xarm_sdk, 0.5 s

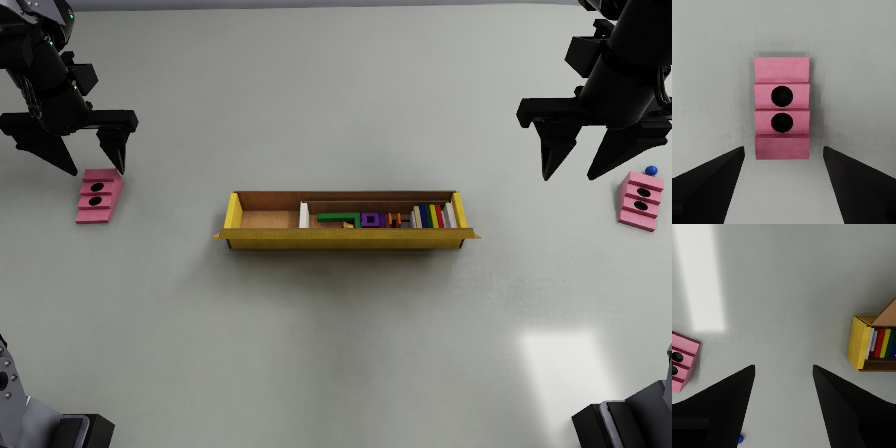R 258 -262 127, 1 0 -100, 1 100 0, 49. L 369 344 38, 1 1 -100, -2 100 1, 66. Camera -88 8 471, 62 -1 -78, -2 -100 0
right.set_servo_cartesian([257.8, -262.5, 126.6, -179.8, 0.4, 179.4])
right.set_gripper_position(474)
left.set_servo_cartesian([368.6, 344.0, 37.6, 179.5, 0.6, -178.6])
left.set_gripper_position(636)

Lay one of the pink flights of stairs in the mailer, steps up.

right.set_servo_cartesian([258.1, -262.4, 126.8, -179.8, 0.4, 179.4])
right.set_gripper_position(482)
left.set_servo_cartesian([366.6, 343.0, 32.0, 179.6, 0.4, -178.6])
left.set_gripper_position(338)
